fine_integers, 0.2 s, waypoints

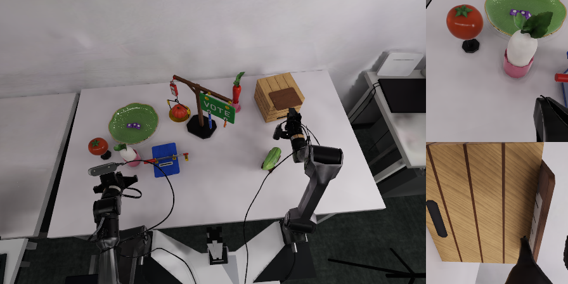R 473 -374 139, 100 -6 -5, 5 -1 100, 33. L 208 343 204, 73 18 -66, 22 -98 -2, 0. Camera -148 1 1034, 49 -1 -87, -7 -100 -3
47309,-37415,13914,12796,12003,11495,3339,20804,34269,20431,-27526,-2903,-12409,0

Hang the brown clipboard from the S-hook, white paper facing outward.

48107,-37394,13863,12801,12018,11493,3232,20803,34269,20442,-27523,-2913,-12404,0
